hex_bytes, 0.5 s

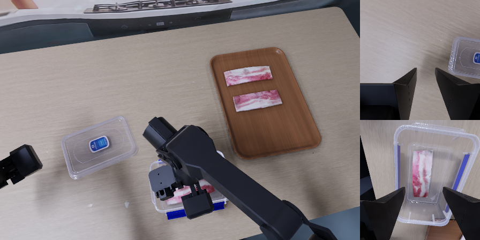R 25 685 155, 3 100 -2, -30 3 95, 65. L -399 638 153, -16 95 26, 83 -1 56, 30. Camera 779, 0 90 43, 100 -1 0

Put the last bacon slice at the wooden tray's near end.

7A37E9B057FB80187638A800800800800800800A69
